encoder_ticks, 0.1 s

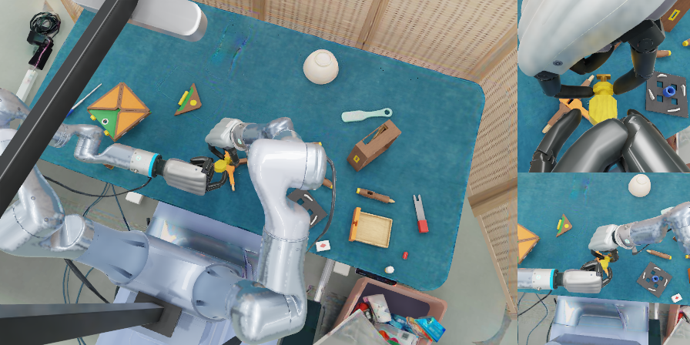R joints 119 -63 -26 -94 -113 29 63, 309 0 208, -56 -10 -82, 30 90 -32, 20, tips -20 91 115, -41 108 143, -39 76 93, -50 75 74, -64 75 60. L joints -44 -74 -7 -101 134 54 63, 279 15 226, 57 -37 -73, -39 -91 16, 43, tips 13 91 126, 34 123 150, 30 72 85, 43 79 70, 57 75 56. Camera 7 -193 1224, 28 10 -95, 34 -94 0
3400,1327,1748,975,766,2374,2766,20,-20,91,115,-41,108,143,-39,76,93,-50,75,74,-64,75,60,1544,1209,1965,897,3578,2667,2768,43,13,91,126,34,123,150,30,72,85,43,79,70,57,75,56

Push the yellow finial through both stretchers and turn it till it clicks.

3400,1327,1748,975,766,2374,2766,0,-20,91,115,-41,108,143,-39,76,93,-50,75,74,-64,75,60,1543,1193,1964,912,3575,2665,2768,48,13,91,126,34,123,150,30,72,85,43,79,70,57,75,56
